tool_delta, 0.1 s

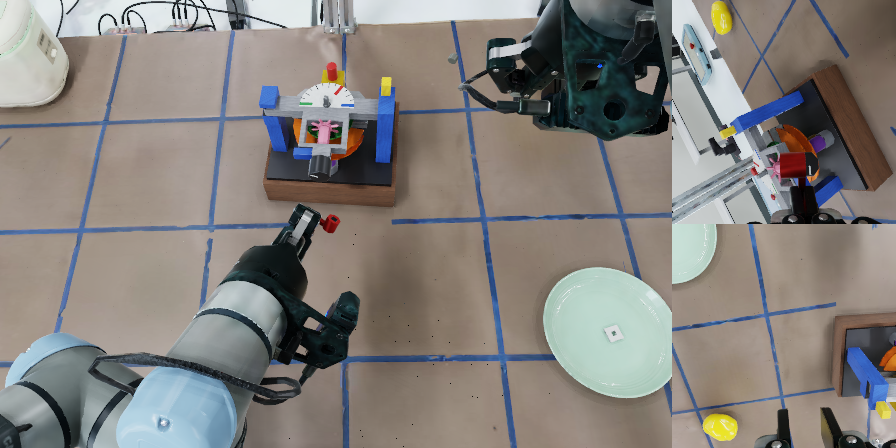R 180 411 329, 0 96 28, -100 -2 9, 24. L -61 536 257, 23 56 80, -46 79 -41, 4. Camera 802, -5 91 42, 100 5 0

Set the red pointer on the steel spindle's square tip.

R500500500500500500501 L506501497504496497496
